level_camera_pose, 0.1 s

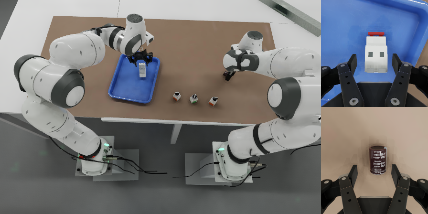R 432 998 634, 0 100 0, 60 0 80, 64. L -113 944 677, 0 100 0, 100 0 4, 63. Camera 1022, 0 92 39, 100 0 0
R608749408500600500560500580064 L472736419500600500600500504063

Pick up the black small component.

R608752410500600500560500580064 L476723417506600500600494503062
